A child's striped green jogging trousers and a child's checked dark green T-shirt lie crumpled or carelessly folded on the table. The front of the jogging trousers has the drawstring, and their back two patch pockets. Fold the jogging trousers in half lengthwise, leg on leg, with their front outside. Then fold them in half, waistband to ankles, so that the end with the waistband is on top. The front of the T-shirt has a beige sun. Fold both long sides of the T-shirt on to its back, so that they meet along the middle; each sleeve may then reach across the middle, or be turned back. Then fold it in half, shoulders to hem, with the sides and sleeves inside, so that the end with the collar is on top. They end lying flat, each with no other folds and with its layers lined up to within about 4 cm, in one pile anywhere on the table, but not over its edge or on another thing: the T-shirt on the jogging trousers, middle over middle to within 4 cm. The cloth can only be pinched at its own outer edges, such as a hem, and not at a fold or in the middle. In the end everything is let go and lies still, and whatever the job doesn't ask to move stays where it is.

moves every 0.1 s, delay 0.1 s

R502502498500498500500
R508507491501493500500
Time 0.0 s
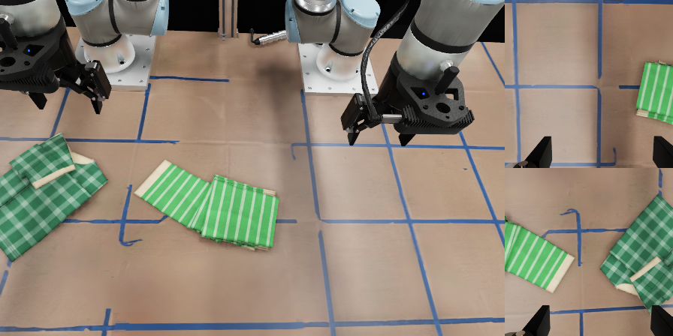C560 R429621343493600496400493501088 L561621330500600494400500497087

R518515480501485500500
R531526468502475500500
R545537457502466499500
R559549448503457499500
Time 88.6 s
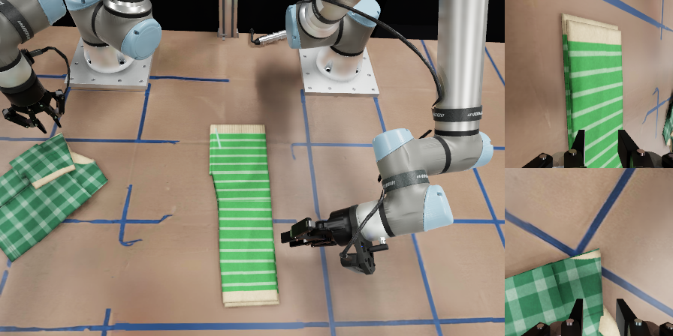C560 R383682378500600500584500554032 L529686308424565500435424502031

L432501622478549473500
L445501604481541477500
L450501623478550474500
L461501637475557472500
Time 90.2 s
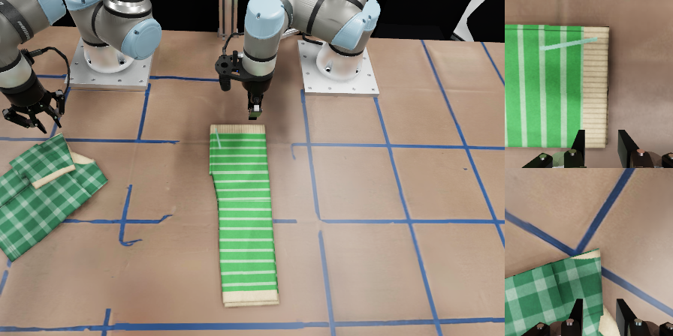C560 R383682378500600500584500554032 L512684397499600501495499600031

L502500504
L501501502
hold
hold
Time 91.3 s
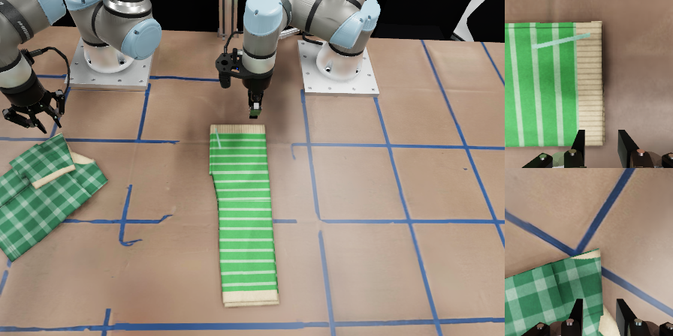C560 R383682378500600500584500554032 L513686398500600500498500600031

L500523501
L500520501
L500520501
L499520501
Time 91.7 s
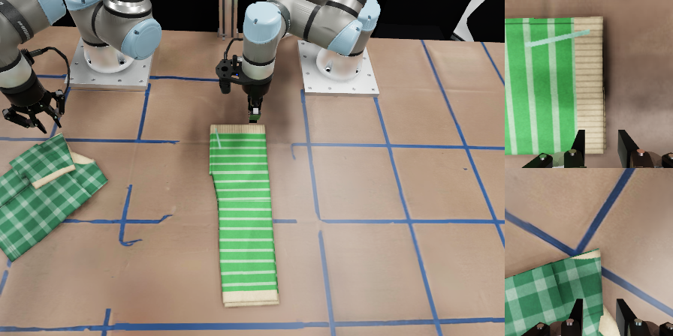C560 R383682378500600500584500554032 L513691399500600500498500600031

L499520501
L499519500
L499518500
L500514500
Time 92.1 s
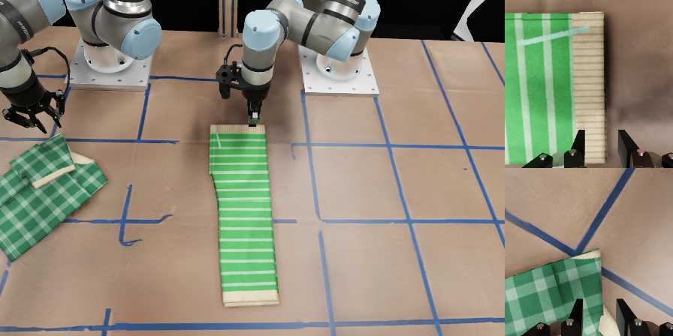C560 R383682378500600500584500554032 L512695399500600500498500600031

L500513500
L500512500
L500509500
L500506500501499501468
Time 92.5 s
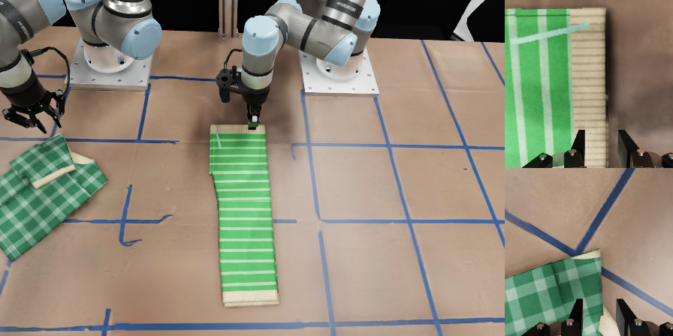C560 R383682378500600500584500554032 L512699399500600500498500600031

L500504500501499501468
L500502500501499500468
hold
L500500500500500500483
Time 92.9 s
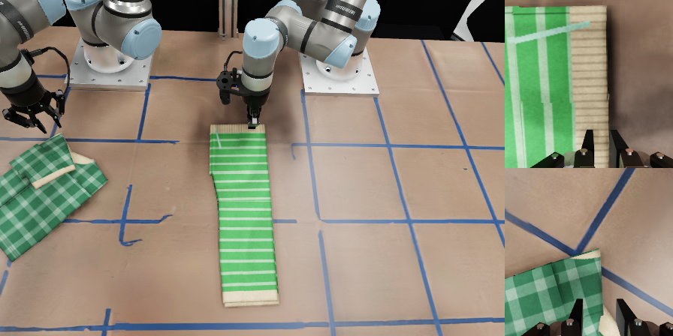C560 R383682378500600500584500554032 L512700399500600500497500600014

L500499500500500500488
L500499500500500500488
L500499500500500500488
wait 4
L500494500
L500488500
L500482499
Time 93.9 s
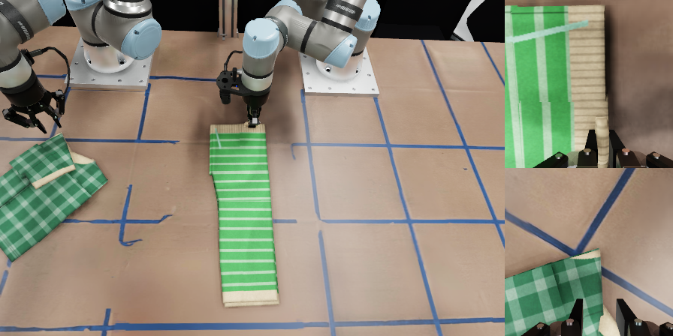C560 R383682378500600500584500554032 L513699399500600500497500600012

L500478499
L500480499
L500485499
L500491500
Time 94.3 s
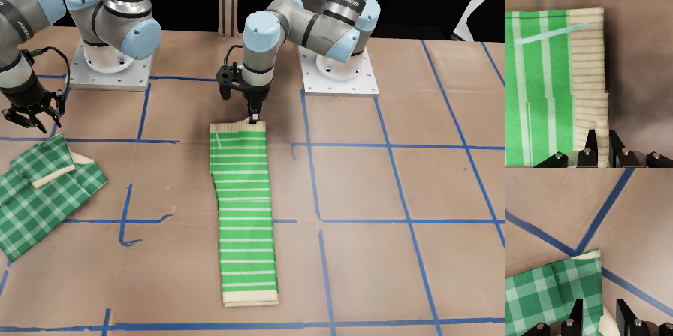C560 R383682378500600500584500554032 L513695399500600500497500600012

L500495500
L500498500
hold
L499494500
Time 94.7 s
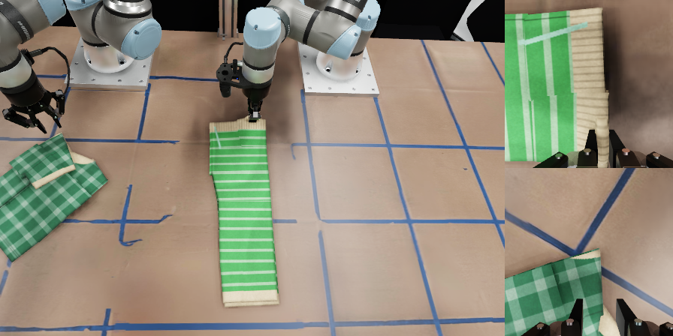C560 R383682378500600500584500554032 L513693399500600500497500600012

L499488501
L499483501
L499479502
L500477502
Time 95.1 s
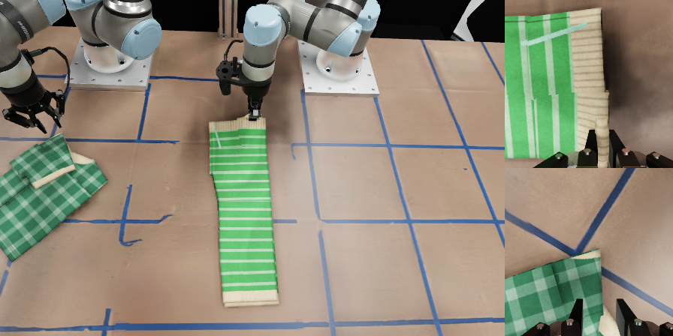C560 R383682378500600500584500554032 L512691399500600500497500600012

L500476503
L500476503
L500480503
L500479503
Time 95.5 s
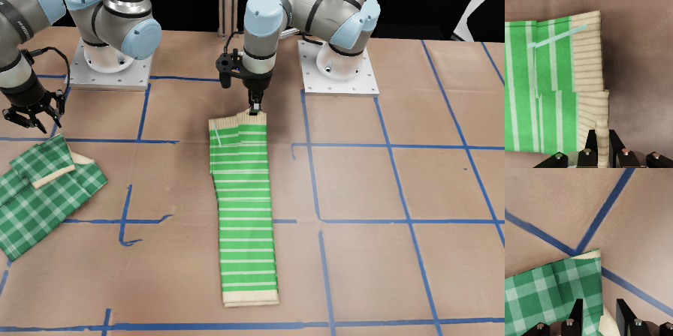C560 R383682378500600500584500554032 L513685400500600500497500600012

L500479503
L499478503
L499477503
L499476503
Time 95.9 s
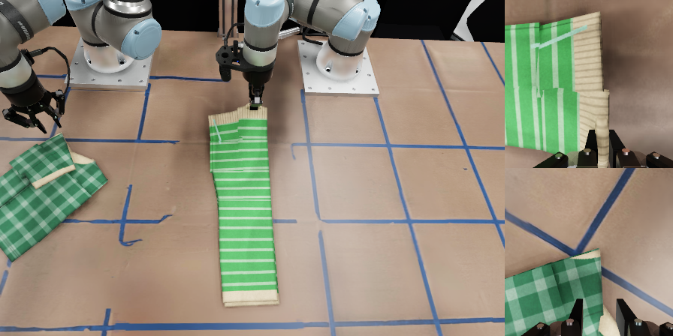C560 R383682378500600500584500554032 L513680400500600500497500600012

L499475503
L500475503
L500480502
L500480502
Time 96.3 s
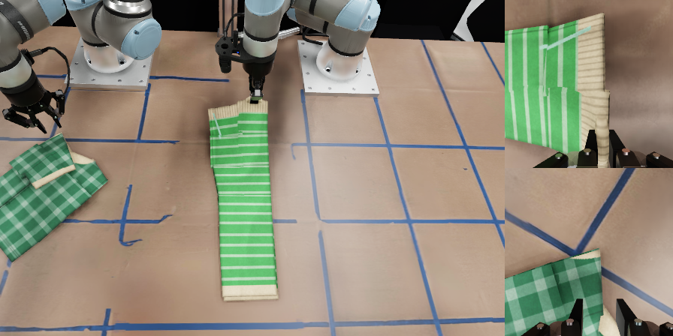C560 R383682378500600500584500554032 L512675401500600500497500600012

L500480502
L500479502
L499477503
L499476503
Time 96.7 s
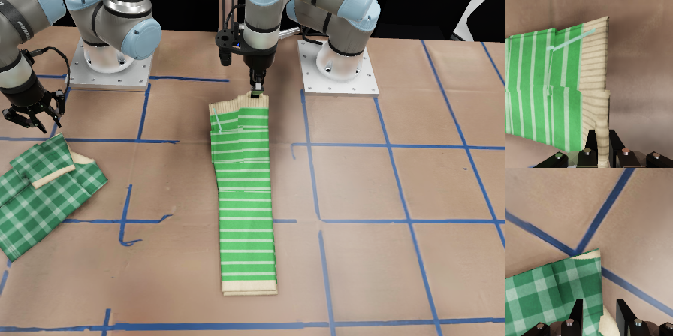C560 R383682378500600500584500554032 L513670402500600500497500600012

L499476503
L500475503
L500480502
L500480502
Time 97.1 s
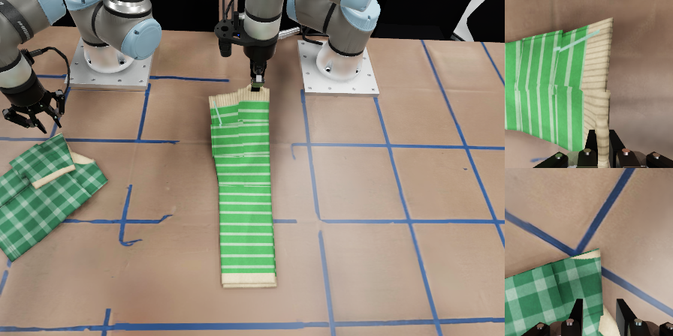C560 R383682378500600500584500554032 L512663402500600500497500600012

L500480502
L499479503
L499477503
L499476503
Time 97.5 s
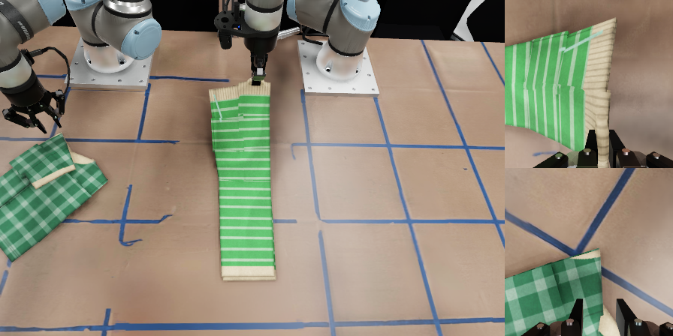C560 R383682378500600500584500554032 L512658403500600500497500600012

L500476503
L500475503
L500480502
L500480502
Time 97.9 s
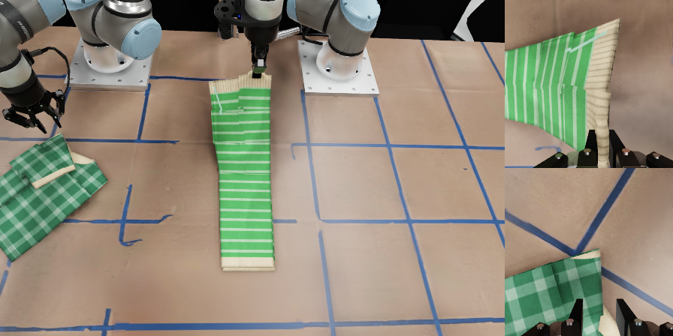C560 R383682378500600500584500554032 L512653404500600500497500600012

L499480502
L499478502
L499477503
L499476503
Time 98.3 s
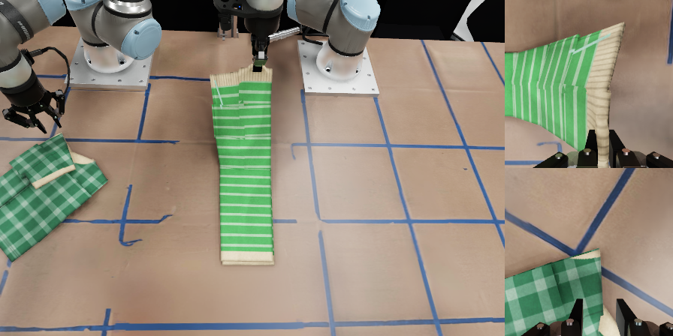C560 R383682378500600500584500554032 L512648404500600500497500600012

L500476503
L500476503
L500480502
L500480502
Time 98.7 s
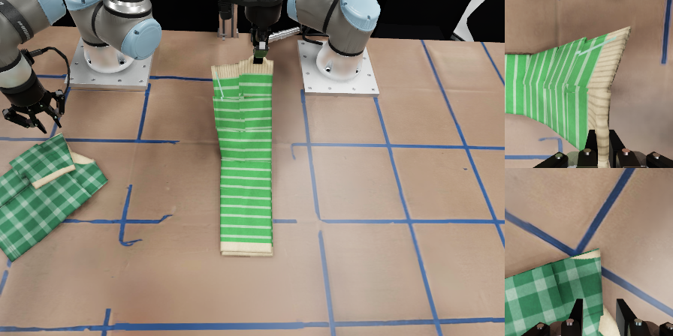C560 R383682378500600500584500554032 L512643405500600500497500600012

L499480502
L499478502
L499477503
L499476503
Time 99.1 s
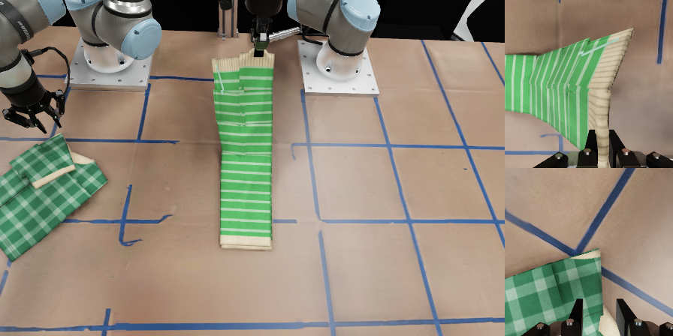C560 R383682378500600500584500554032 L512638405500600500497500600012

L500480502
L500480502
L500480502
L500484502
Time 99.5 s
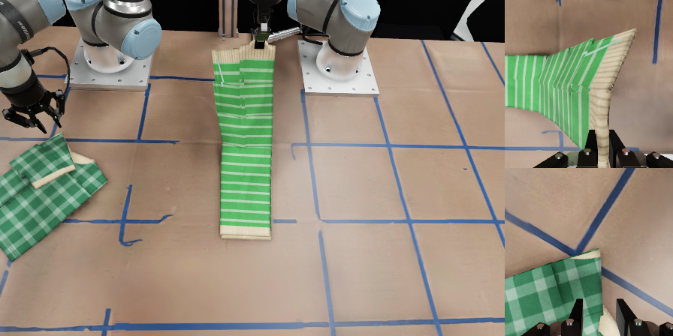C560 R383682378500600500584500554032 L512632406500600500497500600012

L499489501
L499493501
L499497500
hold
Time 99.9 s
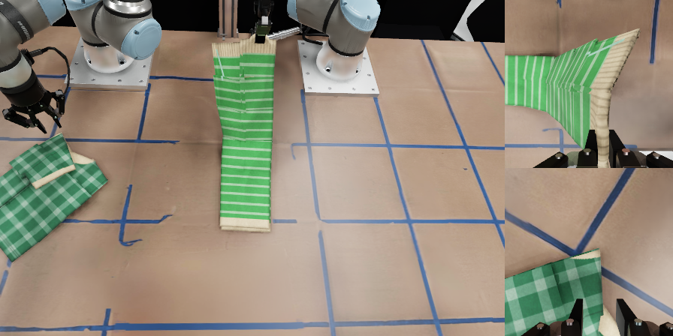C560 R383682378500600500584500554032 L512629406500600500497500600012

hold
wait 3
L500501495
L500502490502500500490
L501504484
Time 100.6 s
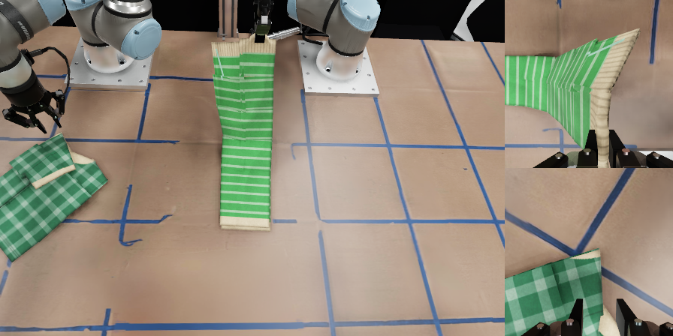C560 R383682378500600500584500554032 L512629406500600501497499600012

L501504480504500500490
L501505478505500500490
L501506477505500500490
L501506477505500500490
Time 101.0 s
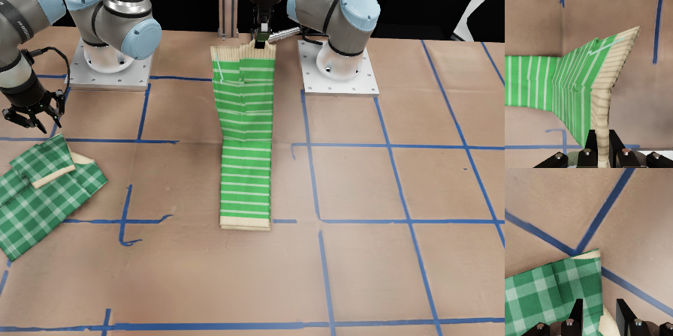C560 R383682378500600500584500554032 L512630402500600503497497600012

L501506477505500500490
L501506476505500501490
L501506476505500501490
L501506476505500501490
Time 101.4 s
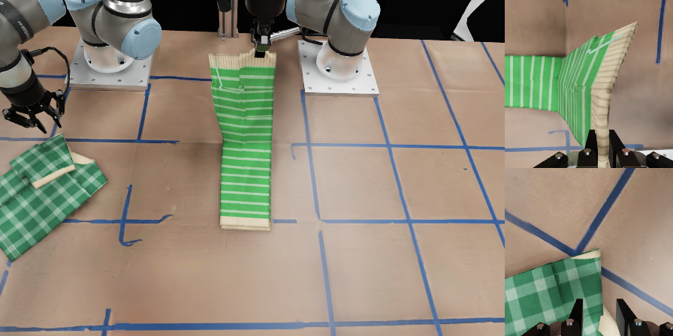C560 R383682378500600500584500554032 L512631396500600507498493600012

L501506476505500500490
L502507476505500500490
L501506478504500500490
L501506478504500500490
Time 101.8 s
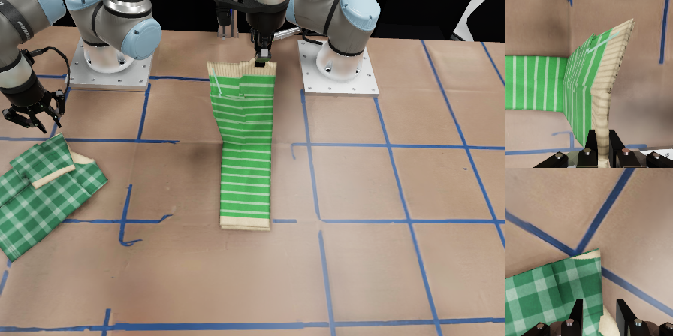C560 R383682378500600500584500554032 L512633391500599511498489599012

L501507478505500500490
L501507478505500500490
L502508477505500500490
L502508477505500501490
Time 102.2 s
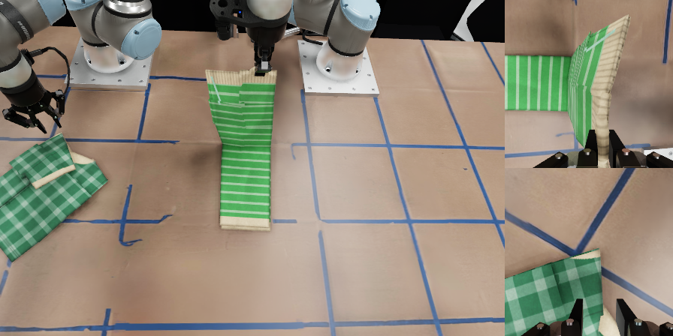C560 R383682378500600500584500554032 L512634385500599515498485599012

L502508477505500501490
L501507479505499501490
L501507479505499500490
L501508479505499500490
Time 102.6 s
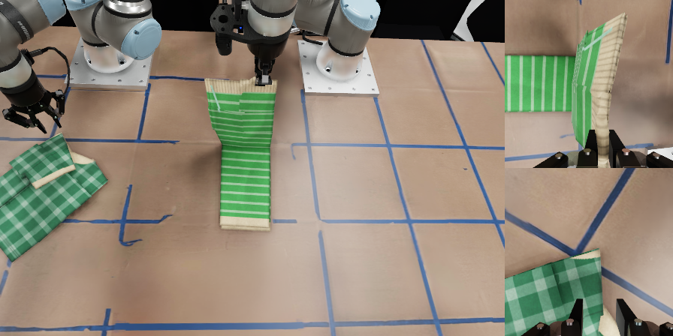C560 R383682378500600500584500554032 L513636380500598519498481598012

L501509478505500500490
L501509478505500500490
L501509477505500500490
L501509477505500500490
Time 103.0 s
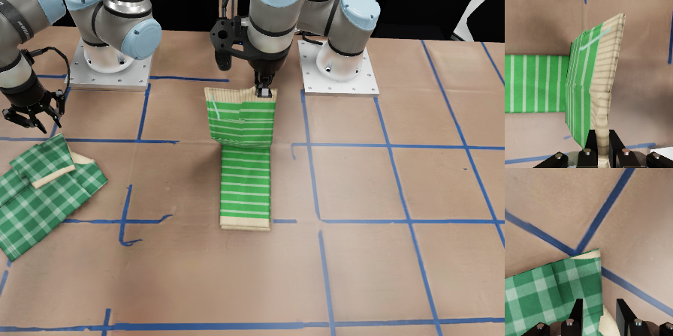C560 R383682378500600500584500554032 L513638375500597523497477597012

L501509478505500500490
L501510479505500500490
L502510479506500501490
L502511479506500501490
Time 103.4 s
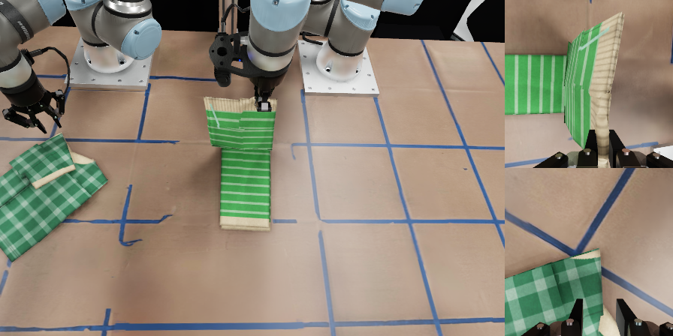C560 R383682378500600500584500554032 L513640370500596527498473596012

L502511478506500501490
L501511478506500500490
L501511478506500500490
L501511478505500500490
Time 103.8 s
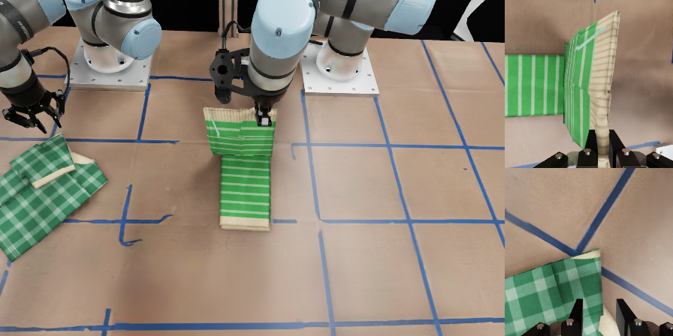C560 R383682378500600500584500554032 L513643364499595532498468595012

L501511479505500500490
L501512479505500500490
L501512479506500500490
L502513479506499501490
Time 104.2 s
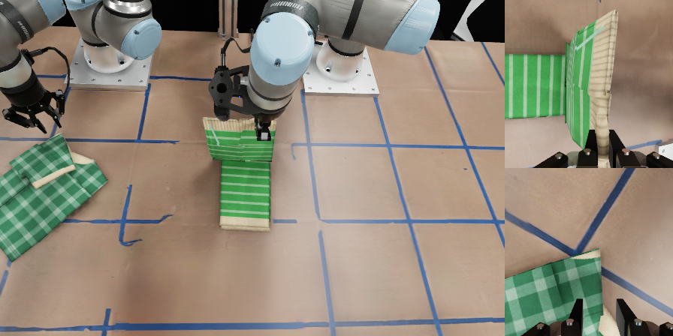C560 R383682378500600500584500554032 L513646359500593536498464593012

L502513479506499501490
L502513479506499501490
L501512480506500500490
L501513481506500500490
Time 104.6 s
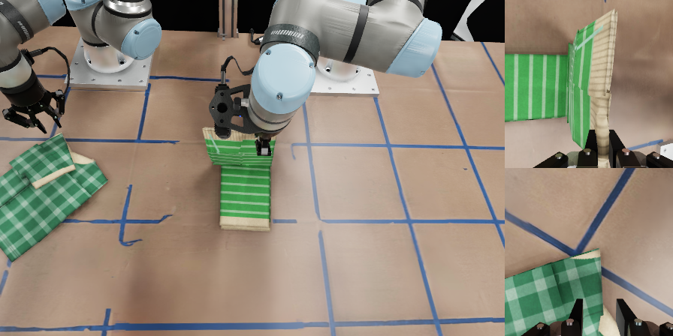C560 R383682378500600500584500554032 L513649354499591541498459591012

L501513481506500500490
L501514481506500500490
L501515481506500500490
L502515480506500500490
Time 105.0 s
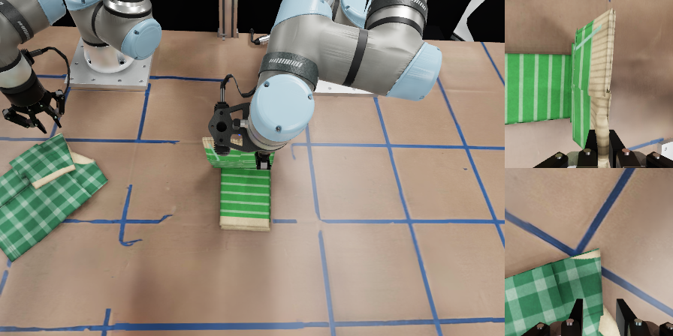C560 R383682378500600500584500554032 L513652349499589545498455589012

L502515480506500501490
L502513482505500501490
L501514483505500501490
L501514483505500500490
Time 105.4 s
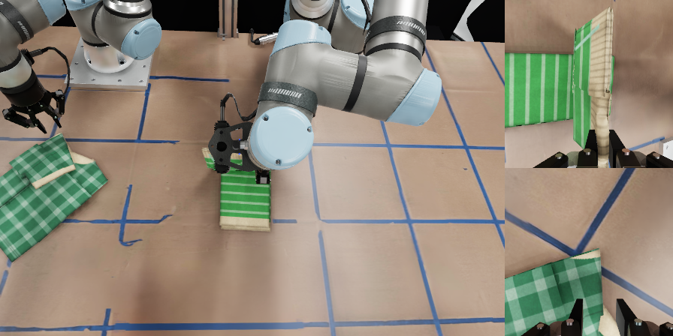C560 R383682378500600500584500554032 L514655345499587549498451587012

L501516483506500500490
L501516483506499500490
L502517482506499500490
L502517482506499500490
